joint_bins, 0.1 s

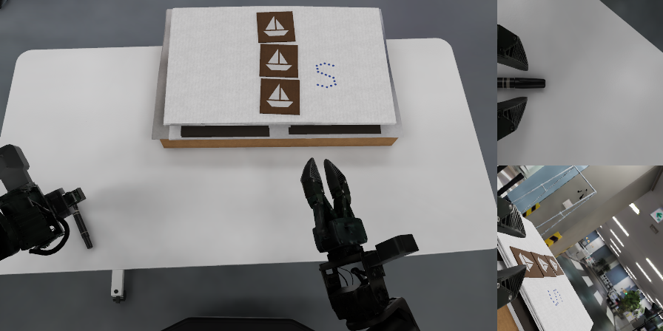R joints 20 -35 30 -116 -50 -28 -14, 434 -152 187, 98 21 0, 17 -80 -57, 37. L joints -61 81 -95 -119 124 -2 57, 390 384 50, 37 21 -90, 49 -87 0, 36. Camera 168 -16 867, 36 0 -93, 1 -100 1

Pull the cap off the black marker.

128 128 128 128 128 128 128 99 129 126 128 132 128 128 126 79
